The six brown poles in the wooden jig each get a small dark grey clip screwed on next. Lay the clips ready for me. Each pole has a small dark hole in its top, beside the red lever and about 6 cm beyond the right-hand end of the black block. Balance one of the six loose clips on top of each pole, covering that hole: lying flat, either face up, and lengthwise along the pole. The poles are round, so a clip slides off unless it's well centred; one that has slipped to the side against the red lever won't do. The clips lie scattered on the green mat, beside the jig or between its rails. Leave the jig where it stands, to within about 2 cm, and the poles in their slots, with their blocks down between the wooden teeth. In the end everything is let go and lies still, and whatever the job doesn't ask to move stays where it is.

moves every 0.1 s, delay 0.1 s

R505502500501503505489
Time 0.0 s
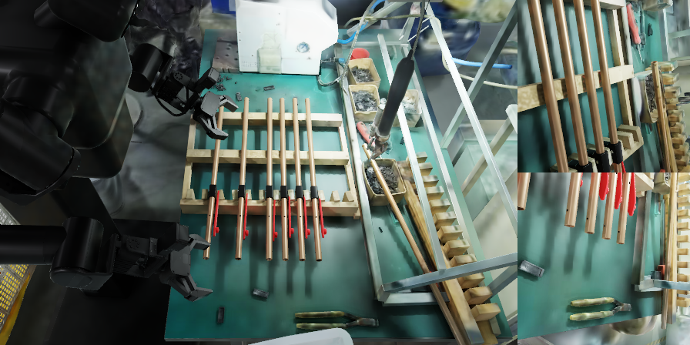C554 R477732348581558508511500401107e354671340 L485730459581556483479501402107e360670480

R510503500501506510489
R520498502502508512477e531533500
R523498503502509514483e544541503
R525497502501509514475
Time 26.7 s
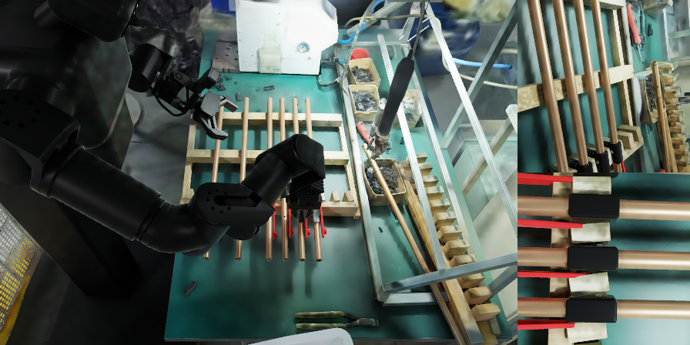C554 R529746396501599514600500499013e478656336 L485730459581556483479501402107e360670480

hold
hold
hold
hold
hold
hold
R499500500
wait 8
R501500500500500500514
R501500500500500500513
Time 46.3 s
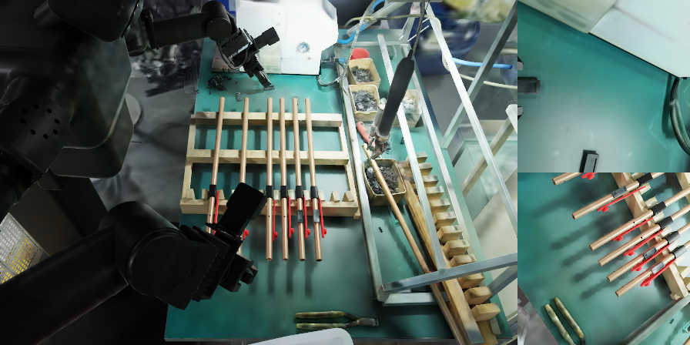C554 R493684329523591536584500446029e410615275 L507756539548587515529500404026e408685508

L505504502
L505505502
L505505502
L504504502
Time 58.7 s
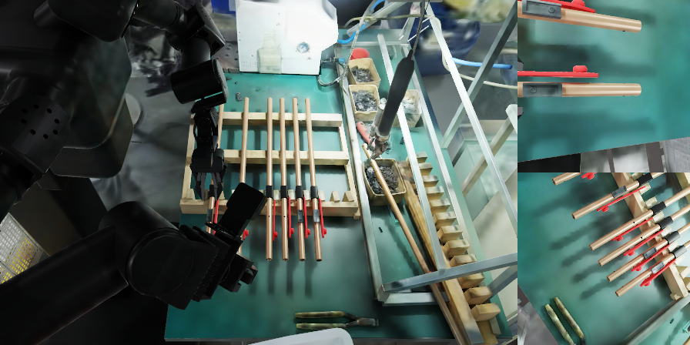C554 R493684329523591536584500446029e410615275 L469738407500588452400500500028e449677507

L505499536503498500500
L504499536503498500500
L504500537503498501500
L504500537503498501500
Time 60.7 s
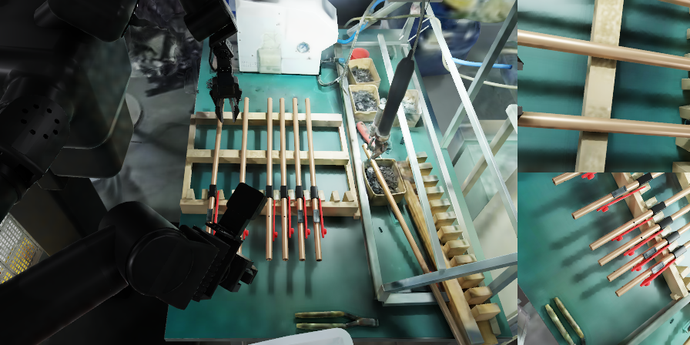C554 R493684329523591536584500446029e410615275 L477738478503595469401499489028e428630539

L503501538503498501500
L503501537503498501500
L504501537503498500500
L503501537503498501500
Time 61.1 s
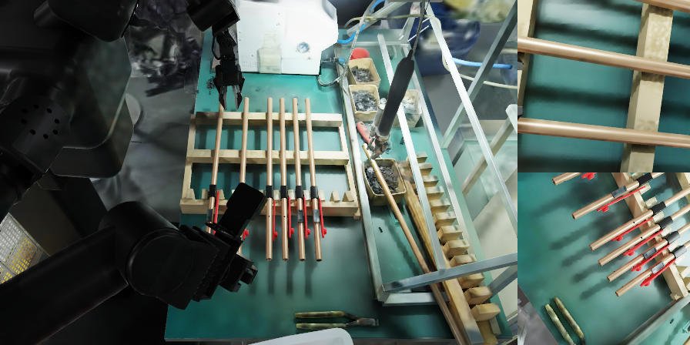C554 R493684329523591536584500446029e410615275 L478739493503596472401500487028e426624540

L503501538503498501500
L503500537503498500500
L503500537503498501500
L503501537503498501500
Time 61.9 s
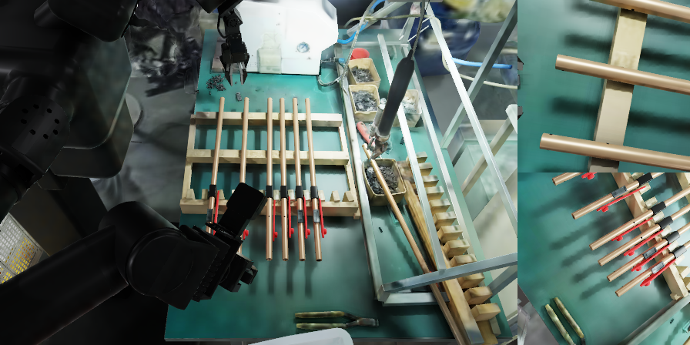C554 R493684329523591536584500446029e410615275 L481740523503598481402500482028e425619540

L501510517502498501500
L500512510502498501500
L501515507
L500516506502499500500
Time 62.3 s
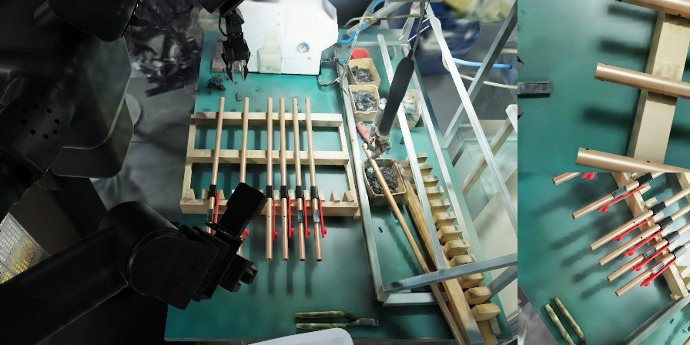C554 R493684329523591536584500446029e410615275 L482745529503599485402500479028e426622540

L500513504
L500509502
L500508501500499501500
L500508500
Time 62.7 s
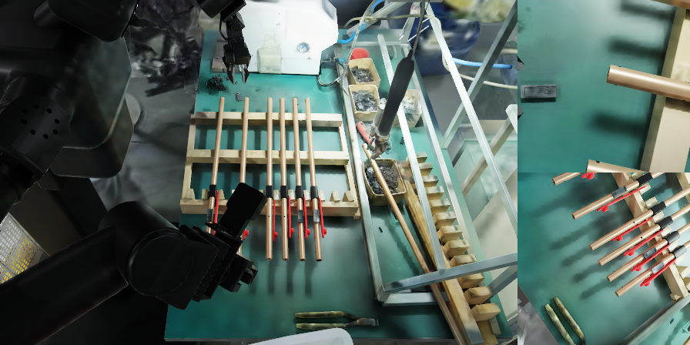C554 R493684329523591536584500446029e410615275 L482749531503599486402500478028e427626540

L500508499501499500500
L500508499
L499508498
L499506499
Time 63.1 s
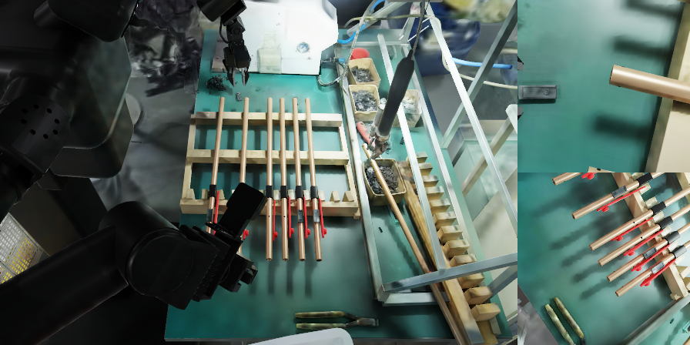C554 R493684329523591536584500446029e410615275 L482752531503599487403500478028e427628539

L500503499
L500501499
L500501498
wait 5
L500508496501499501500
L500515493
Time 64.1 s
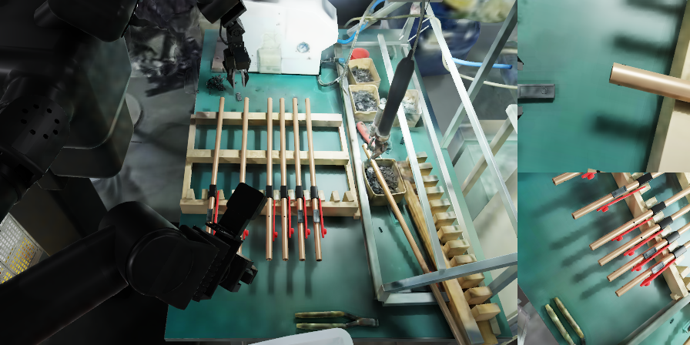C554 R493684329523591536584500446029e410615275 L482753531503599489403500477028e428630539

L501512492
L501510497500499500496
L501510499
L500510498
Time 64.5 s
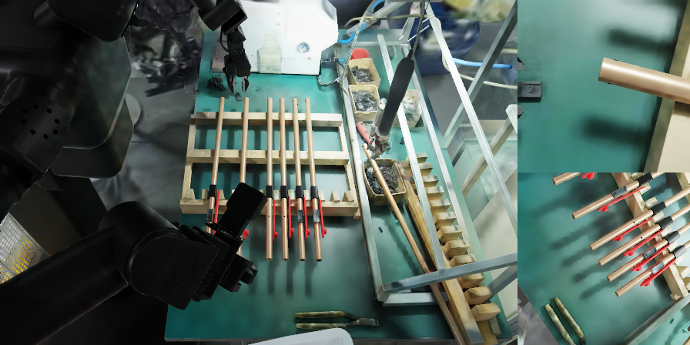C554 R493684329523591536584500446029e410615275 L482758528503599488403500476026e428635539

L500509499
L500508500
L500507499
L500506499
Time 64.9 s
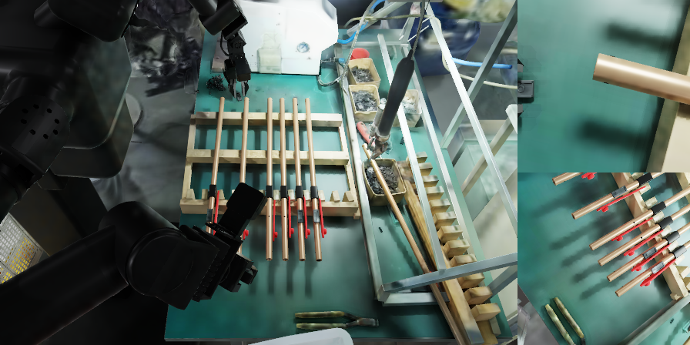C554 R493684329523591536584500446029e410615275 L482761528503599488403500476025e429638538

L500507499
L500504500500500500483
L500502500500500500483
L501500500500500499488
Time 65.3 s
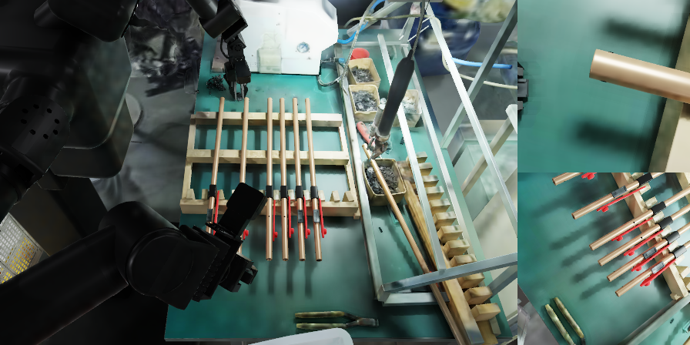C554 R493684329523591536584500446029e410615275 L482763528502599488403500476013e429639538

hold
hold
hold
L500500500500500500505
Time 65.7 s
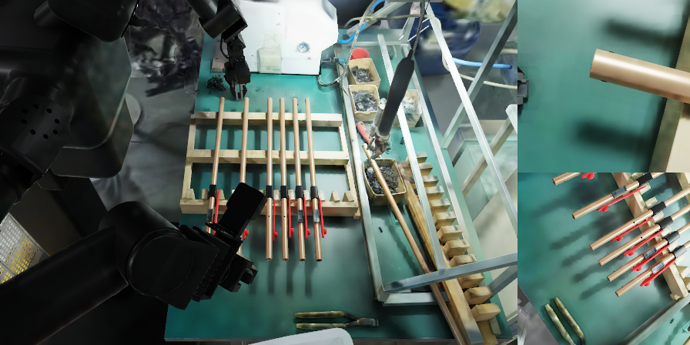C554 R493684329523591536584500446029e410615275 L482763528503599488403500476013e429638538

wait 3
L501489500
L501478500500501500500
L502462499500502500500
L504451496500503499500
L507455489
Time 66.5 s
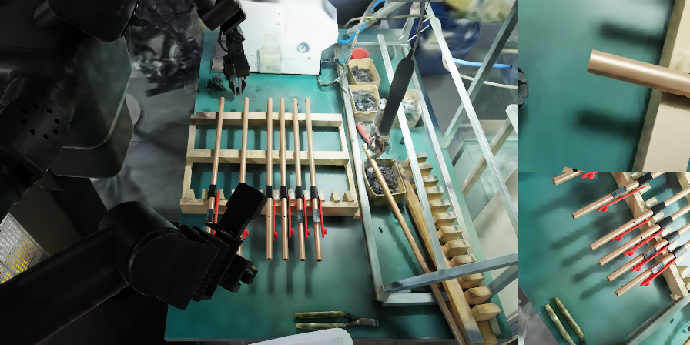C554 R493684329523591536584500446029e410615275 L481751526502599488402499478013e428630539

L507464483
L508475473500502500500
L509481470500503499500
L510489465499503499500
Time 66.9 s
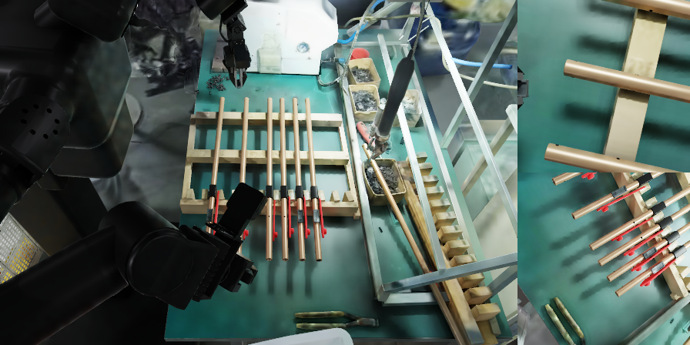C554 R493684329523591536584500446029e410615275 L483740517502599489402499480013e427623540

L510494463
L510497461499502499500
L510497461499503499500
L510498461
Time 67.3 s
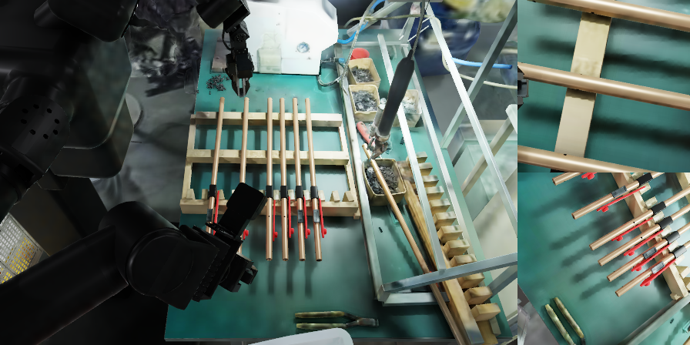C554 R493684329523591536584500446029e410615275 L486739503501599489401499483013e429629539

L510498460
L510498460499502499500
L510497460499503499500
L510498460
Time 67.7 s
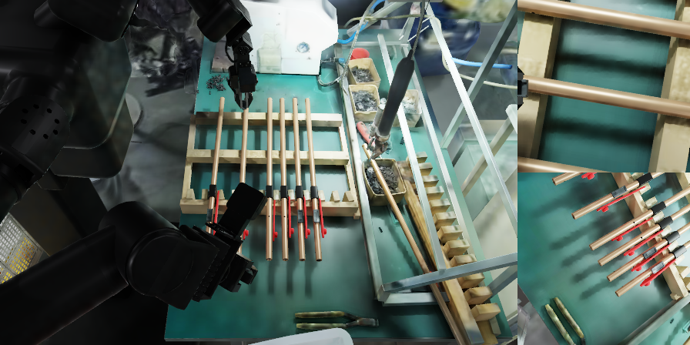C554 R493684329523591536584500446029e410615275 L489739489501599489401500485013e433640536

L509498460
L508499460498502500500
L508498460498502500500e512534483
L508498461499502499500e514533481
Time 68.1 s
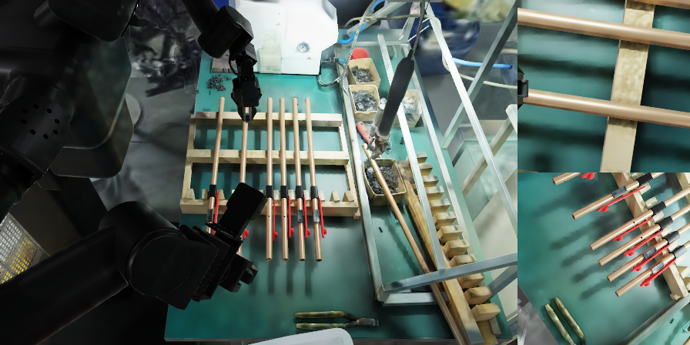C554 R493684329523591536584500446029e410615275 L492739475501599489401500487013e438652531

L506500459
L506500460499502500500
L509498461
L510498462499502500500
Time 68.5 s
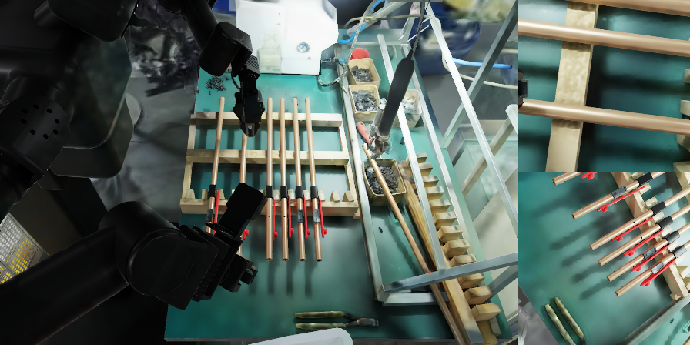C554 R493684329523591536584500446029e410615275 L494739460501599489401500488013e445663523

L509498462
L509498463500502499500
L509498462
L509498462499502500500
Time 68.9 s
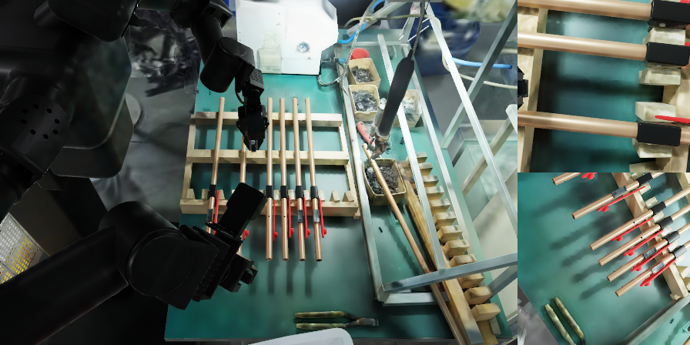C554 R493684329523591536584500446029e410615275 L497739445501599488400500490013e454669512

L509498463
L510498464500502500500
L509498463
L510497463500502499500
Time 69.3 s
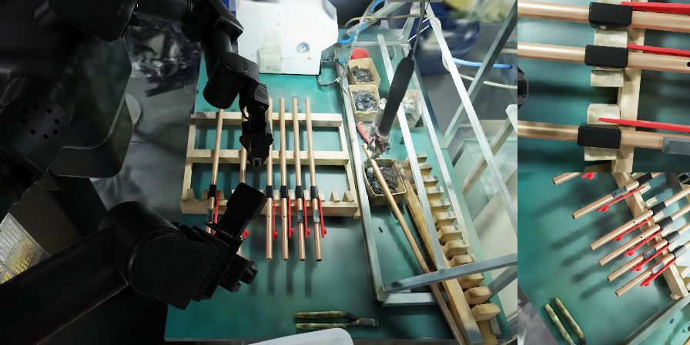C554 R493684329523591536584500446029e410615275 L500739431500599488400499492013e463672500

L509498463
L508498463500502499500e512507466
L508498463
L506500463500502501500
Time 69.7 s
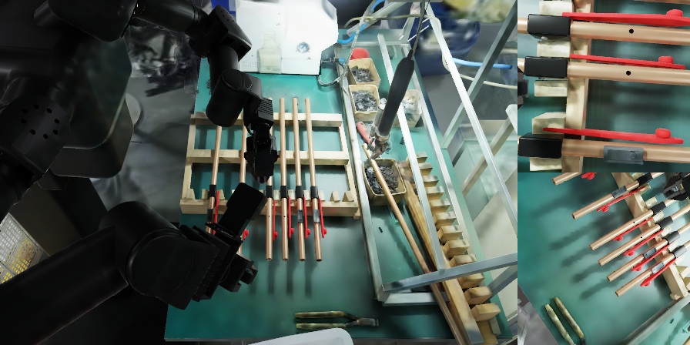C554 R493684329523591536584500446029e410615275 L503739416501599488400500495013e469674487

L508499464
L508499465500502499500
L507500468499503499500
L505500477
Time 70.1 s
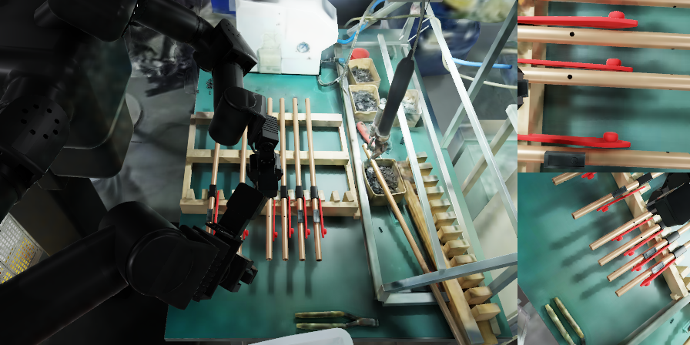C554 R493684329523591536584500446029e410615275 L505740403500599488400500498013e472675475

L505503483500501500500
L505505485500502500500
L504506486
L503505490
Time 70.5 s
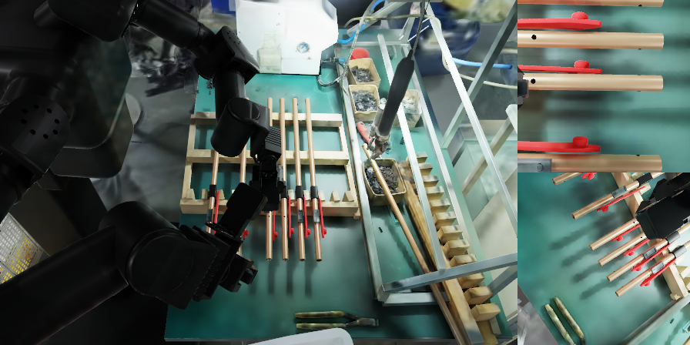C554 R493684329523591536584500446029e410615275 L507742397500599488400500500013e473675469

L502503492
L501502495
L501504497500501500500
L501506498e494506497
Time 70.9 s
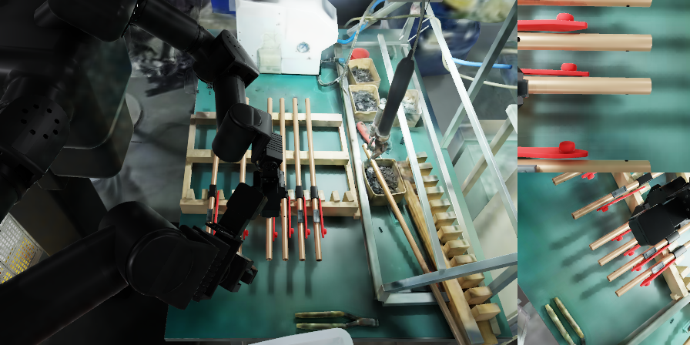C554 R493684329523591536584500446029e410615275 L507743394500599488400500500013e472676466

L500507499e493507497
L497509499
L499505500
hold
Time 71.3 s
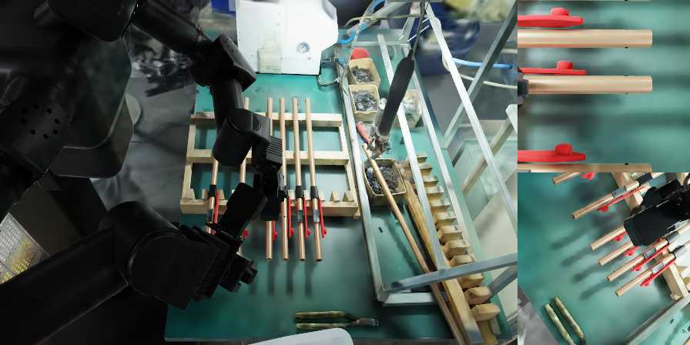C554 R493684329523591536584500446029e410615275 L507746394500599488400500501013e470677465

hold
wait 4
L502501500
L504503500
L503502500
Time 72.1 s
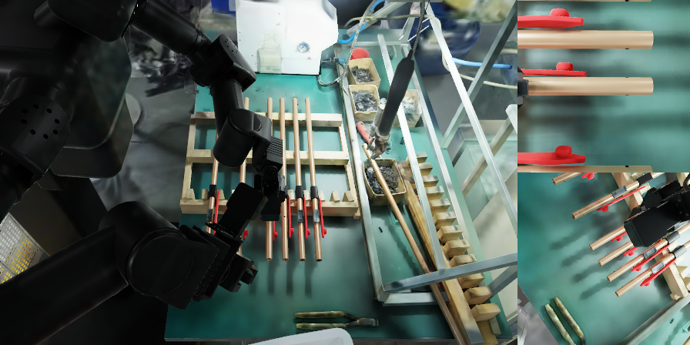C554 R493684329523591536584500446029e410615275 L508746394500599488400500501013e470678465

hold
hold
hold
hold
hold
hold
hold
L499500500
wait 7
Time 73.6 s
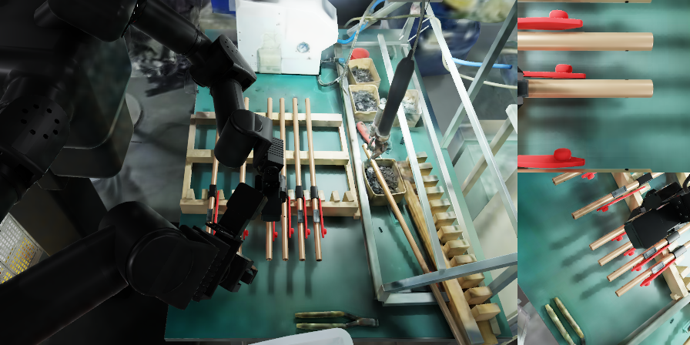C554 R493684329523591536584500446029e410615275 L508746394500599488400500501013e470678465

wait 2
L500500500500501500514
L500500500500501500512
L500500500500500500509
hold
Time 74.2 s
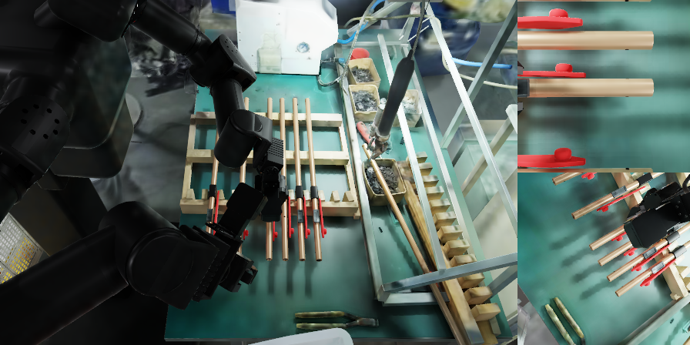C554 R493684329523591536584500446029e410615275 L508746394500599488400500501023e470678465

hold
hold
L500495499500500500506
L500490499500500500506
L503484509
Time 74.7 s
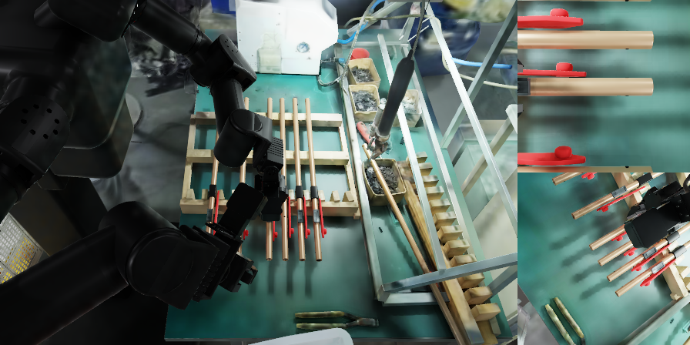C554 R493684329523591536584500446029e410615275 L507744394499599488400500501028e471677467

L505482519
L509487529
L509492533
L508497536
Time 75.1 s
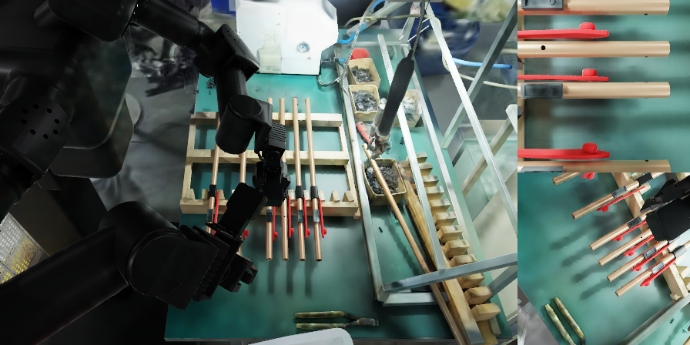C554 R493684329523591536584500446029e410615275 L509739403500599488400500501028e472674475

L508498536
L507500536
L507500536
L506501536
